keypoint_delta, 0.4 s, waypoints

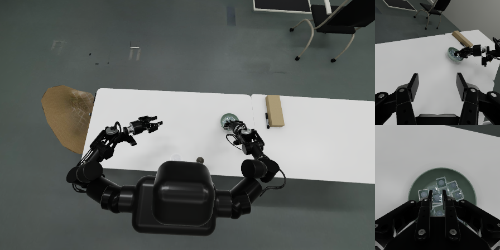R 314 1165 452, -16 77 62, 97 0 25, 22. L -152 965 382, 81 37 46, 59 -45 -67, 63. Camera 1212, 2 94 34, 100 -2 0

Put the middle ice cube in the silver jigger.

R486451472504500497460501491 L500500500503498497497502503
